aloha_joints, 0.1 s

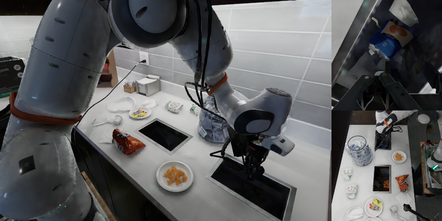R joints -9 31 -17 -114 16 143 18, 547 -258 41, 0 1 -100, 82 57 0, 53. Camera 16 -346 574, 60 62 -50, 72 -70 -1
[-0.149, 0.537, -0.295, -1.994, 0.280, 2.501, 0.320, 0.61]

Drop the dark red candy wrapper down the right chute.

[-0.106, 0.411, -0.345, -2.037, 0.221, 2.424, 0.363, 1.00]
